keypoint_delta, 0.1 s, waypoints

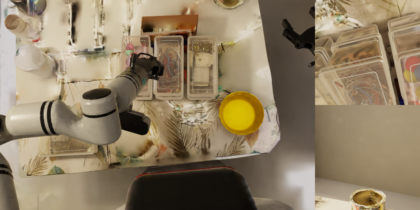R 274 654 302, -37 29 88, 92 -1 39, 64. L -80 723 237, 18 82 54, -96 2 29, 4. Camera 866, -9 98 16, 100 9 0

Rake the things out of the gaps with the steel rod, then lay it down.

L497499508503500500495500503
